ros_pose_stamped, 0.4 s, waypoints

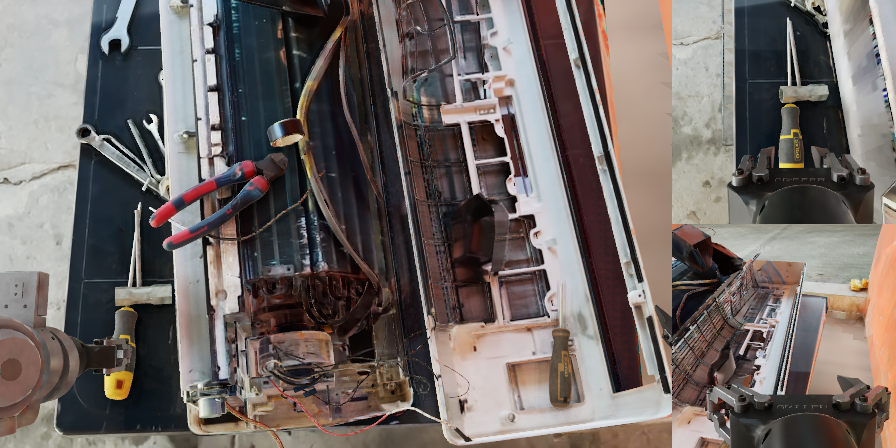R 304 -338 221, 80 22 -56, 27 -96 0, 102. L 280 318 62, 24 -10 -97, -3 -99 10, 46. Camera 92 46 1063, 33 0 -94, -1 -100 0
right_pose: {position: {x: 0.3043, y: -0.3384, z: 0.2205}, orientation: {x: -0.876, y: -0.118, z: -0.463, w: 0.064}}
right_gripper: {position: 0.1018}
left_pose: {position: {x: 0.2803, y: 0.3183, z: 0.0619}, orientation: {x: 0.991, y: -0.009, z: 0.120, w: 0.052}}
left_gripper: {position: 0.0461}

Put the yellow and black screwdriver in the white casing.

left_pose: {position: {x: 0.2877, y: 0.3176, z: 0.0219}, orientation: {x: 0.991, y: -0.007, z: 0.121, w: 0.052}}
left_gripper: {position: 0.0475}
